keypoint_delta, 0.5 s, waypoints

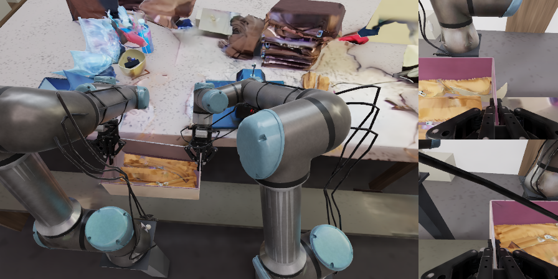R -26 877 444, -5 73 -69, -100 -1 6, 6. L -382 873 468, -5 75 -66, -100 -1 5, 6. Camera 1158, 1 84 55, 100 -1 0

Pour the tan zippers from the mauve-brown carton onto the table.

R430409599494502503506502501 L430410600505500500495500500
